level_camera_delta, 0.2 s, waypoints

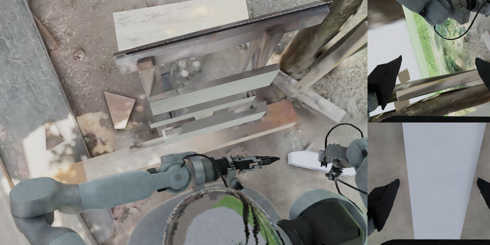R 576 1459 178, -1 100 0, 23 0 97, 86. L 252 1061 147, 95 23 21, -27 95 17, 83. Camera 1492, 0 97 23, 100 0 0

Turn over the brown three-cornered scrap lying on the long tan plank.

R499438502500501499501 L397517475466490507509
